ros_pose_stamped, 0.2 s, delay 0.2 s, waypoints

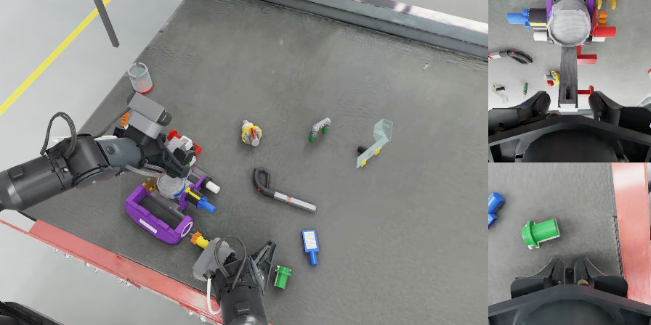R 272 -166 25, 24 -6 -97, -94 24 -25, 11. L 427 65 174, 67 -17 -72, 24 97 -1, 51. Camera 131 -195 760, 46 17 -87, 35 -94 0
right_pose: {position: {x: 0.2724, y: -0.1659, z: 0.0251}, orientation: {x: -0.608, y: 0.784, z: -0.098, w: 0.078}}
right_gripper: {position: 0.0110}
left_pose: {position: {x: 0.4273, y: 0.0651, z: 0.1736}, orientation: {x: 0.110, y: 0.922, z: -0.050, w: 0.368}}
left_gripper: {position: 0.0508}

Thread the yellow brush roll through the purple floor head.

right_pose: {position: {x: 0.2718, y: -0.1663, z: 0.0247}, orientation: {x: -0.607, y: 0.785, z: -0.098, w: 0.080}}
right_gripper: {position: 0.0000}
left_pose: {position: {x: 0.4363, y: 0.0608, z: 0.1704}, orientation: {x: 0.107, y: 0.917, z: -0.056, w: 0.381}}
left_gripper: {position: 0.0522}
